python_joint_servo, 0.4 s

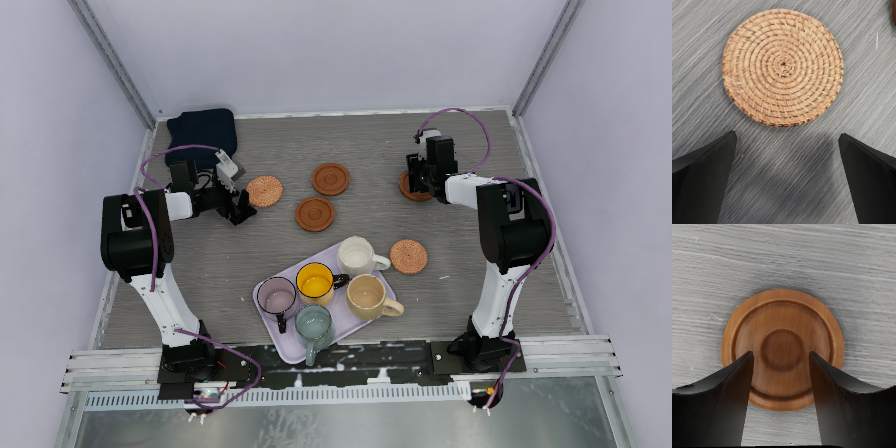R joints 9 111 62 7 1 0, 472 -232 36, 74 10 -67, 14 -99 0, 45. L joints 7 112 57 5 46 38, 430 251 21, 53 -66 -54, -76 -65 5, 84. Camera -174 -5 954, 49 1 -87, -3 -100 -2
right.servo_j([0.155, 1.940, 1.080, 0.124, 0.013, 0.001])
right.gripper.move(0.045)
left.servo_j([0.118, 1.963, 0.993, 0.090, 0.797, 0.660])
left.gripper.move(0.084)

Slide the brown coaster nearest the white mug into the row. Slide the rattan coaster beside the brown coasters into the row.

right.servo_j([0.151, 1.980, 1.020, 0.248, 0.006, -0.009])
right.gripper.move(0.048)
left.servo_j([0.111, 2.017, 0.977, 0.217, 0.797, 0.649])
left.gripper.move(0.083)
